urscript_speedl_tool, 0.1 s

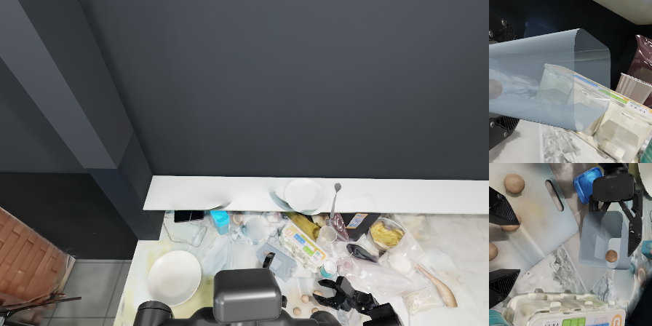R 362 1208 281, -55 74 39, 57 -1 82, 56. L 177 1222 426, 44 14 89, 29 91 -29, 66. Camera 1303, 2 76 65, 100 -3 0

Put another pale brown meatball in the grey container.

speedl(in_tool([-0.130, 0.022, -0.029, 0.08, -0.22, -0.10]), a=5) # right
rq_move(115) # right
speedl(in_tool([0.000, 0.000, 0.000, 0.00, 0.00, 0.00]), a=5) # left
rq_move(193) # left
